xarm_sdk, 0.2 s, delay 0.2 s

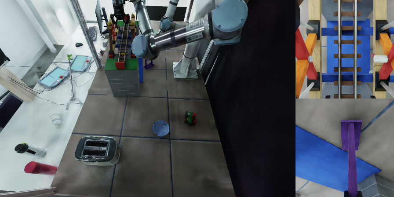R 398 -39 214, 50 40 -77, -63 78 0, 15. L 638 72 498, 0 0 -100, -100 -7 0, 62. Camera 384 1118 1019, 2 -57 -82, -100 -5 1
right.set_servo_cartesian([397.8, -38.9, 213.9, 179.9, 39.8, -140.9])
right.set_gripper_position(145)
left.set_servo_cartesian([638.2, 71.6, 498.3, 180.0, 0.0, -85.8])
left.set_gripper_position(597)

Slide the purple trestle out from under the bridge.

right.set_servo_cartesian([366.7, -54.3, 212.4, 179.8, 39.9, -132.9])
right.set_gripper_position(1)
left.set_servo_cartesian([638.3, 71.7, 498.4, 180.0, -0.1, -85.8])
left.set_gripper_position(602)
